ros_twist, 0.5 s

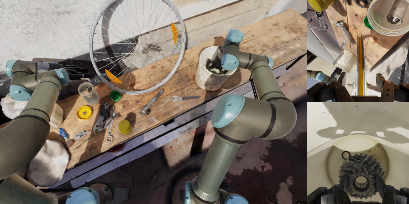R 746 -337 90, 1 1 -100, -34 -94 -1, 59. L 591 397 255, 27 -87 -42, 76 46 -45, 62. Camera 72 40 991, 45 0 -90, 4 -100 1

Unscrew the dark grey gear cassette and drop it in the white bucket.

right_twist: {linear: {x: -0.001, y: 0.000, z: -0.052}, angular: {x: -0.01, y: -0.01, z: 0.00}}
right_gripper: {position: 0.076}
left_twist: {linear: {x: 0.000, y: 0.000, z: 0.000}, angular: {x: 0.00, y: 0.00, z: 0.00}}
left_gripper: {position: 0.062}
